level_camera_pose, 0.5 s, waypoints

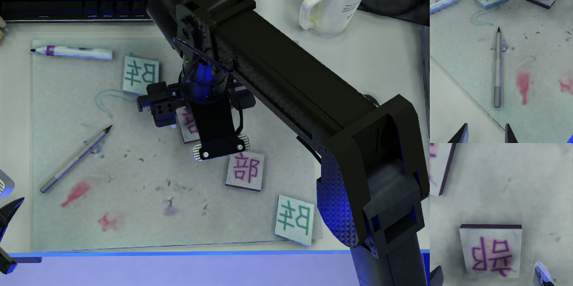R 55 831 374, 1 100 -1, -96 0 -27, 67. L -187 804 237, 53 60 60, 75 -1 -66, 27. Camera 874, 9 93 37, 100 -9 0
R514708343501600499404500473067 L453701309553560560575499434027

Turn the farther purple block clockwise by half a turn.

R514714343501600501404501473067
